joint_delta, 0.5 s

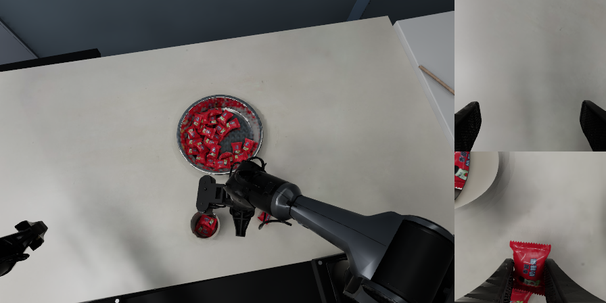R joints 43 99 -55 2 50 -33, 209 -91 57, -1 -2 -100, 96 -28 -1, 25. L joints 24 54 -43 -1 60 -7, 202 367 160, 42 4 -91, 40 -90 14, 84. Camera 115 -43 760, 31 -5 -95, -18 -98 -1

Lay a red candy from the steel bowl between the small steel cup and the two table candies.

R550491575501431589495 L500500500500500500501
